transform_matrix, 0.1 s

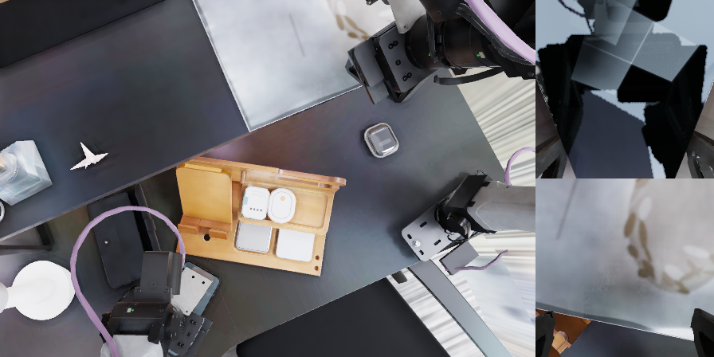R 270 -259 311, 47 0 -88, 0 -100 0, 90. L 145 218 18, -7 14 -99, -90 -44 0, 76. Camera 151 5 787, 14 -10 -99, -58 -81 0
right matrix: 0.880 -0.004 0.474 0.270 -0.006 -1.000 0.002 -0.259 0.474 -0.005 -0.880 0.311; gripper: 0.090
left matrix: 0.435 -0.898 -0.071 0.145 -0.887 -0.441 0.138 0.218 -0.155 0.003 -0.988 0.018; gripper: 0.076

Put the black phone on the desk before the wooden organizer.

left matrix: 0.435 -0.898 -0.072 0.145 -0.887 -0.441 0.137 0.218 -0.155 0.004 -0.988 0.018; gripper: 0.067
